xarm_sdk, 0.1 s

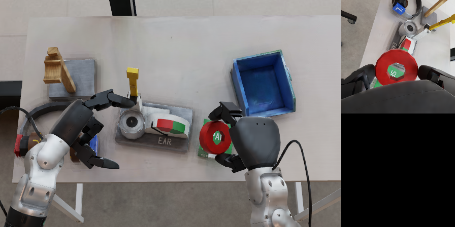R 305 -91 160, 26 62 -74, 89 16 43, 62, tips -28 49 130, -30 122 127, -56 47 56. L 302 77 197, -18 -91 -36, 95 -26 16, 94, tips 18 23 124, 18 134 130, 44 34 51. Camera 39 1 1029, 34 -1 -94, -3 -100 0
right.set_servo_cartesian([305.5, -91.5, 160.0, 149.7, -30.7, 116.6])
right.set_gripper_position(550)
right.move_thumb(-28.2, 49.4, 129.6)
right.move_index(-30.3, 121.5, 127.0)
right.move_middle(-56.3, 47.2, 56.0)
left.set_servo_cartesian([302.1, 76.6, 197.3, 155.7, 66.5, 52.3])
left.set_gripper_position(830)
left.move_thumb(17.9, 23.3, 124.1)
left.move_index(18.1, 134.3, 129.5)
left.move_middle(43.9, 34.2, 51.5)

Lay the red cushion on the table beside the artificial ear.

right.set_servo_cartesian([296.6, -86.5, 188.1, 135.7, -34.4, 127.3])
right.set_gripper_position(424)
right.move_thumb(-28.3, 49.0, 129.6)
right.move_index(-30.3, 121.7, 127.0)
left.set_servo_cartesian([297.5, 43.4, 210.3, 157.6, 76.7, 49.1])
left.set_gripper_position(803)
left.move_thumb(18.0, 22.7, 124.0)
left.move_index(18.2, 134.9, 129.4)
